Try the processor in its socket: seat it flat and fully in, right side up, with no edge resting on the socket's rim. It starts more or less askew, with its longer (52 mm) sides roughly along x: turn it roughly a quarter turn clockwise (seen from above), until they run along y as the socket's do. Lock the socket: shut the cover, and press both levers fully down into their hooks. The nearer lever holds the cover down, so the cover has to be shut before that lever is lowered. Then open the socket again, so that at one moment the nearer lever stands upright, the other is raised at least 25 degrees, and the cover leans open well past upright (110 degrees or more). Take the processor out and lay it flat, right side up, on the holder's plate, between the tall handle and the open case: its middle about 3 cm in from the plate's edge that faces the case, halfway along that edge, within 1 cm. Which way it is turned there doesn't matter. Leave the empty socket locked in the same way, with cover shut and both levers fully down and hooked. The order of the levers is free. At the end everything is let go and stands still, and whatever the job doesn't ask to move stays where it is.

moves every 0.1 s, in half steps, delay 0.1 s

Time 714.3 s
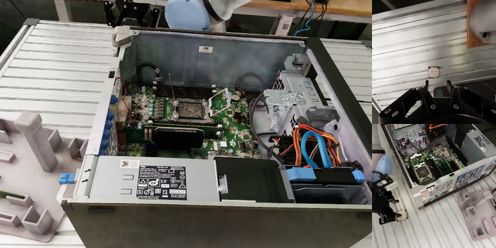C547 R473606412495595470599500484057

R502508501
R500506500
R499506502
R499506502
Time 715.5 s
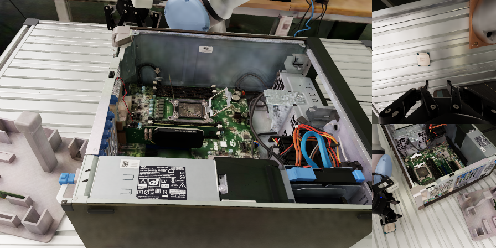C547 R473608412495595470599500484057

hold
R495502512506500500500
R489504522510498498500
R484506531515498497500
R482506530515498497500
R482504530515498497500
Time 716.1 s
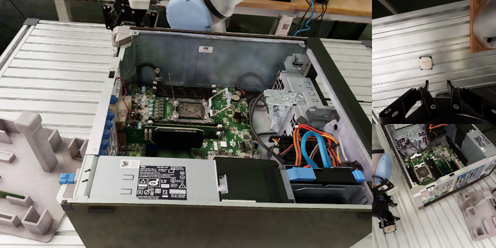C547 R471610416497597476599500485057

R486502522511498499500
R486502522511498499500
R486504525513498500500
R485506529515498497500
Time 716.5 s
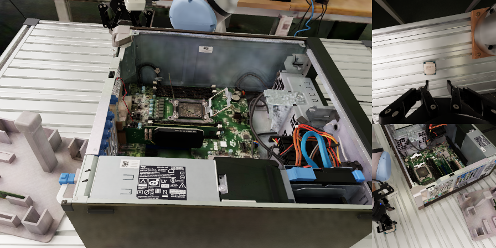C547 R469611421498599485599500487057

R484504528514498499500
R483504525513498498500
R485502524511498499500
R487506518510498498500
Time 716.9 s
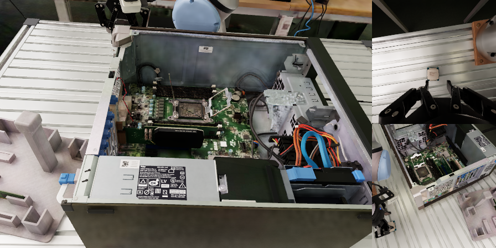C547 R466611425499600492599500488057

R490508515508500499500
R492512512506500500500
R492510512506500500500
R495512509
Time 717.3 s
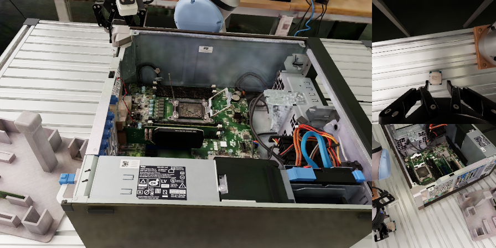C547 R464613428500600497599500488057

R495510509506498500500
R495506509
R499508504
R499508502
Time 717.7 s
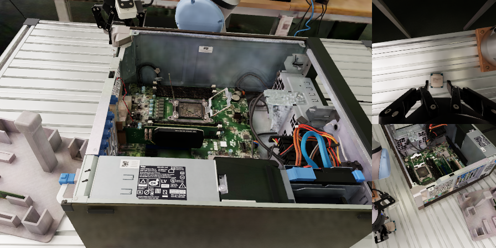C547 R464615429500600500599500489057

R500510500
R500508500
R500508500
R500508500
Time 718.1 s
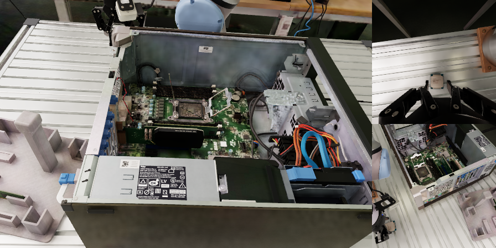C547 R464616429500600500599500489057

R500508500
R500506500
R500504500
R500506500
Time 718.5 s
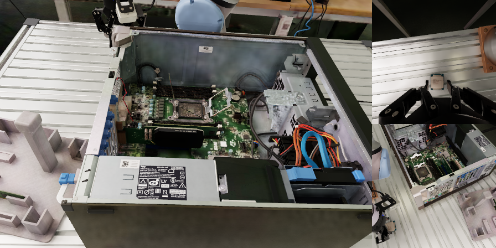C547 R464617429500600500599500489057

R500506500
R500506500
R500506500
R500506500
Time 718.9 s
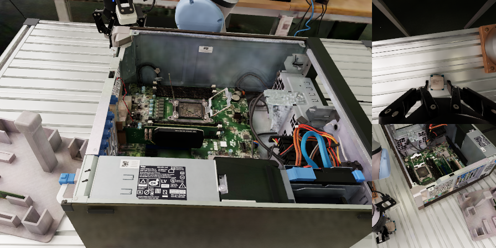C547 R464618429500600500599500489057

R500506500
R500504500
hold
hold
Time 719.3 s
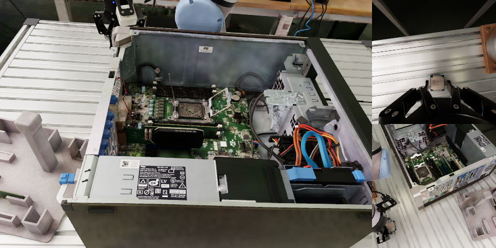C547 R464619429500600500599500489057

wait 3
R500504500
R500506500
R500506500
R500506500
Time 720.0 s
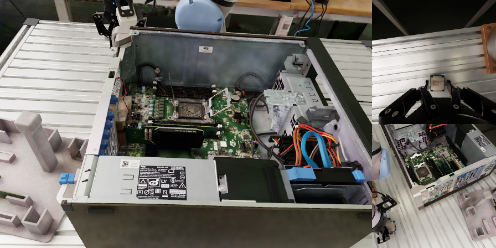C547 R464620429500600500599500489057

R500506500
R500506500
R500504500
R500504500
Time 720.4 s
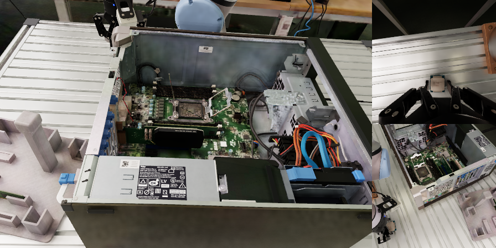C547 R464621429500600500599500489057

R500506500
R498506499
R498506499
R501506498
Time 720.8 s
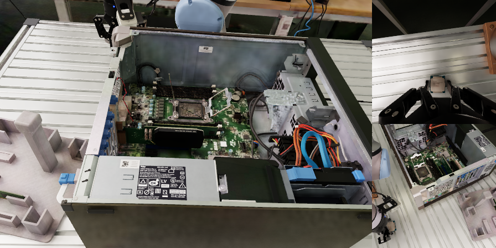C547 R464622429500600500599500489057

R500504500
R500502500500500500460
R500500500500500500460
R498498499500500500460
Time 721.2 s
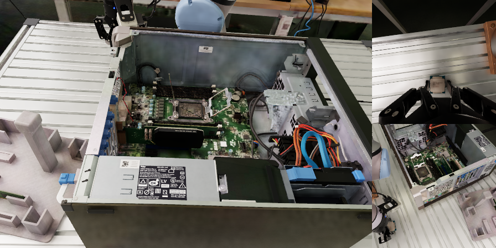C547 R464623429500600500599500489050

R498498499500500500460
R500498500500500500460
R499498502500500500460
hold
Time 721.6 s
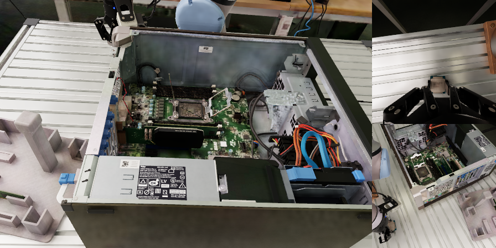C547 R464623429500600500599500489044

hold
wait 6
R500488500
R500476500
R498466499
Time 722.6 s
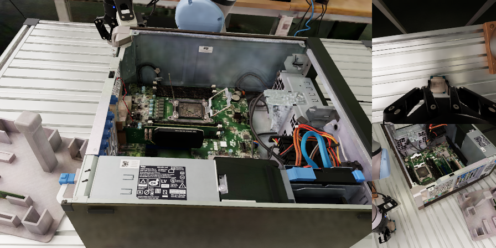C547 R464621429500600500599500489044

R500468500
R501468498500504500490
R503468497500508500490
R501466496500510500490
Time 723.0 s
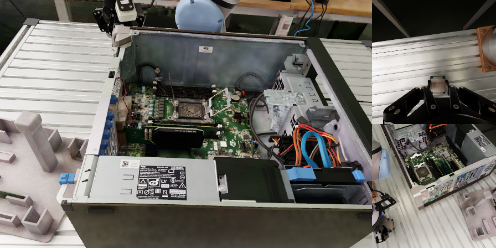C547 R464616429500600500599500488044

R501466496500510500490
R501466496500510500490
R504468495500510500490
R504468495500508500490
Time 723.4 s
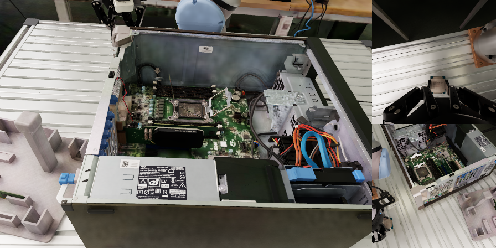C547 R464610429501600500598499481044

R503470497500508500490
R501470496502508501490
R502470494502510501490
R504468495500510500490
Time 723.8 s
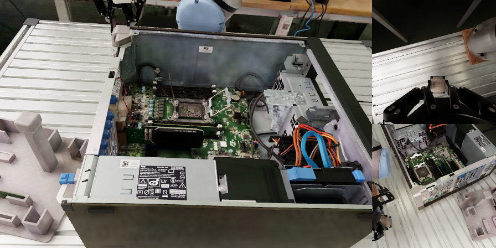C547 R465603428500600500597500475044

R503466497500510500490
R503466497499510502490
R502466494499510502490
R504468495500510500490
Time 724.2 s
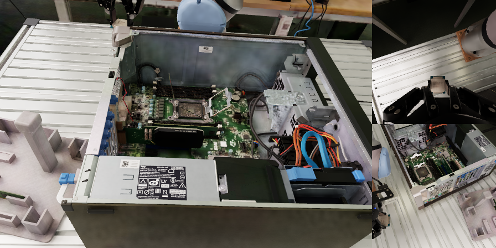C547 R465598427500600500595500470044

R501468496500510500490
R504468495500510500490
R504466495500510500490
R504466495500510500490
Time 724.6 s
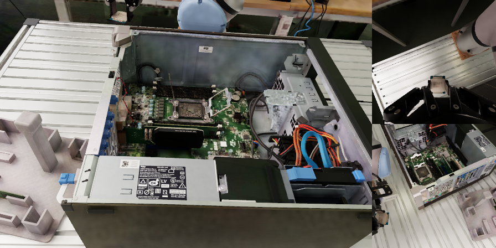C547 R466592427500600500593500464044

R502468494502510501490
R502468494500510500490
R504468493500510500490
R505466494500510500490
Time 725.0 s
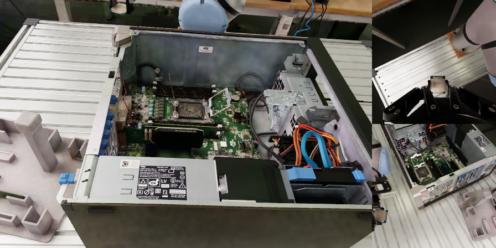C547 R466586426500600500591500458044

R504472495500508500490
R507474492500510500490
R509476489500510500490
R512472484500514500490
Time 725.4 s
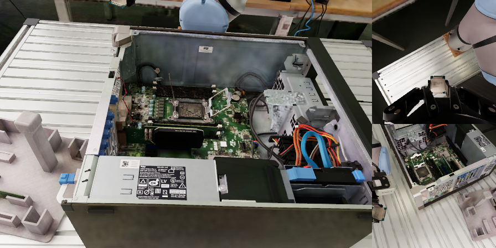C547 R467581425501600500588499453044

R512472484500512500490
R512472484500514500490
R513474485502512501490
R509482489500508500490
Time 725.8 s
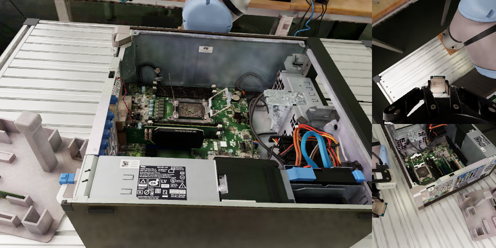C547 R469576422501600500584500446044

R512486486500510500490
R513488482499512502490
R519486474499516502490
R519486474500516500490
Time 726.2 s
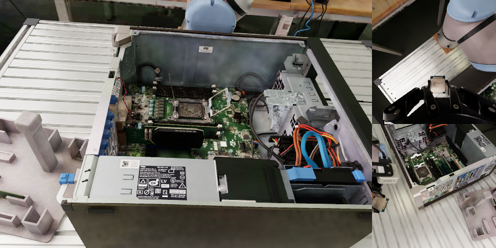C547 R472574419500600500580500440044

R519486474500516500490
R513488482500512500490
R514494483500510500490
R517496480500512500490
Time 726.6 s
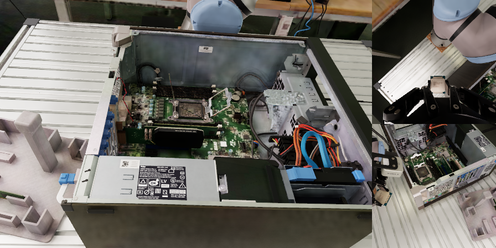C547 R475571415500600500574500432044

R521498473500514500490
R521498473500514500490
R521498473500512500490
R522498474500512500490
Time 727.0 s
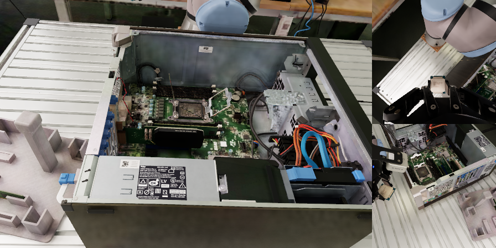C547 R479571410500600500568500426044

R517498480500510500490
R515500479500510500490
R517500477500510500490
R521500473500512500490
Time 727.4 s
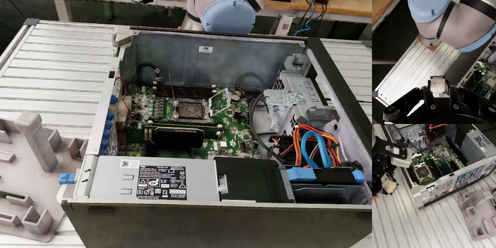C547 R481571407500600500563500423044

R521500473500514500490
R521500473500514500490
R521500473500512500490
R518500476500510500490
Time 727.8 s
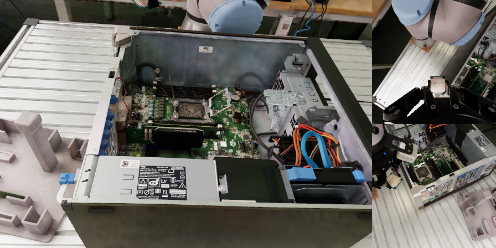C547 R485571402500600500557500418044

R518500476500512500490
R518500476499512502490
R521498473499512502490
R521500473500512500490
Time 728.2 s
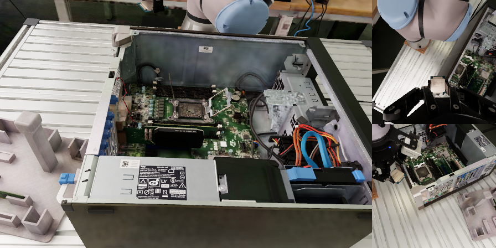C547 R489571398500600500550500414044

R521500473500514500490
R521500473500514500490
R518500476500510500490
R519500474500510500490
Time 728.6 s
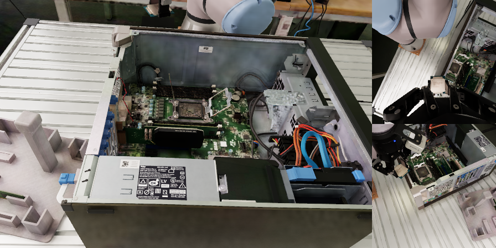C547 R492571393500600500543500410044

R519500474500512500490
R521500473500514500490
R521500473500512500490
R521500473500512500490
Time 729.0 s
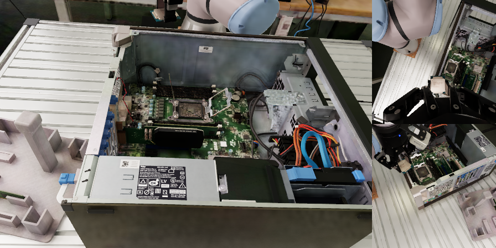C547 R496571388500600501535500406044

R521500473499512502490
R518500476500512500490
R518500476500512500490
R519500474500512500490
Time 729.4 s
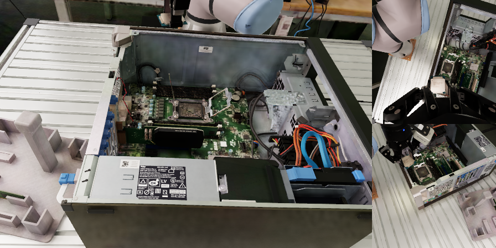C547 R500571385500600500529500404044

R521500473499512502490
R521500473500512500490
R522500474500512500490
R522500474500512500490
